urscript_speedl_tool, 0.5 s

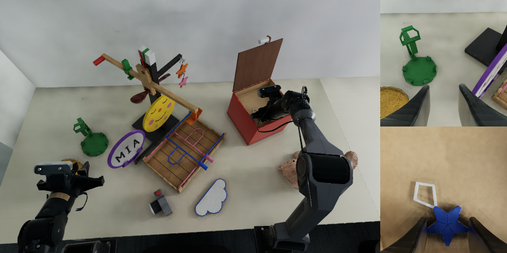R 313 753 468, -8 94 34, 97 0 23, 37. L -308 625 208, -7 56 82, 100 1 7, 24. Camera 895, 2 88 48, 100 -2 0

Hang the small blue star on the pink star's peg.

speedl(in_tool([0.021, -0.010, -0.076, -0.01, 0.08, 0.06]), a=5) # right
rq_move(187) # right
speedl(in_tool([0.000, 0.000, 0.000, 0.00, 0.00, 0.00]), a=5) # left
rq_move(194) # left
